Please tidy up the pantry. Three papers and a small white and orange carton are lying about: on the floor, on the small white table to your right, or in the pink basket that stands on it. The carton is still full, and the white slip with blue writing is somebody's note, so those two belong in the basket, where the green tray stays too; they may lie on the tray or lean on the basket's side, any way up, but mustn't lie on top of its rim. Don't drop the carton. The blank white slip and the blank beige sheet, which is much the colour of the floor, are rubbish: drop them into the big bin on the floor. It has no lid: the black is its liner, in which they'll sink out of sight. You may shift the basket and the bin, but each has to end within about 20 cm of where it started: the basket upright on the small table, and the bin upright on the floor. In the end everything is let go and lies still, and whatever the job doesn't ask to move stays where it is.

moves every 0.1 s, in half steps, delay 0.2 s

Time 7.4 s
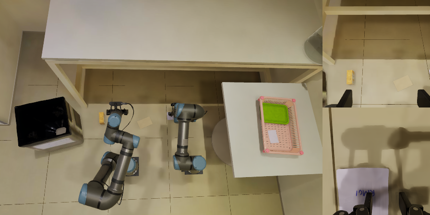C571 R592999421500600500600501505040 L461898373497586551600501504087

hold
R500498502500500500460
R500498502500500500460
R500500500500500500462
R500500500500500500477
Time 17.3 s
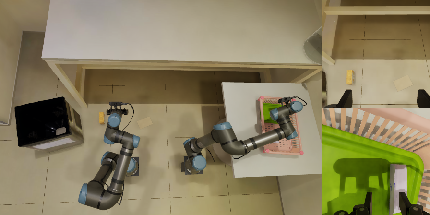C571 R777900377529594518593468517040 L461898373497586551600501504087

hold
hold
hold
hold
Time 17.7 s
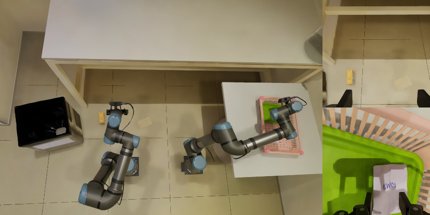C571 R777900377529594518593468517040 L461898373497586551600501504087

hold
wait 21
R495464492498504504500
R492428485499508506500
R495434486498506504500
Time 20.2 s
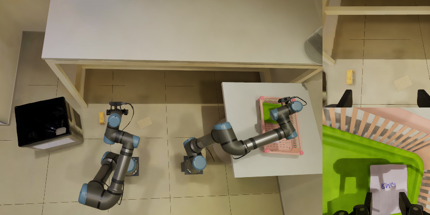C571 R777900377528594517593469517040 L461898373497586551600501504087

R499472492
hold
hold
hold
